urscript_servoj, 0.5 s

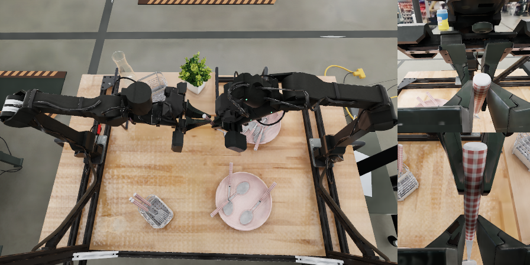R joints 1 94 100 -54 -1 0, 2 -22 307, 0 68 -73, 100 0 0, 9. L joints 1 79 63 5 2 0, 2 5 342, -1 -98 -18, -100 1 1, 11. Camera -271 9 910, 38 3 -92, 2 -100 -2
servoj([0.0149, 1.6462, 1.7486, -0.9355, -0.0154, -0.0039]) # right
rq_move(226) # right
servoj([0.0157, 1.3742, 1.0911, 0.0908, 0.0337, -0.0067]) # left
rq_move(221) # left

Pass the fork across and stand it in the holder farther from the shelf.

servoj([0.0072, 1.5856, 1.7930, -1.0490, -0.0169, 0.0149]) # right
rq_move(149) # right
servoj([-0.0025, 1.2996, 1.0688, 0.0313, 0.0242, -0.0091]) # left
rq_move(255) # left
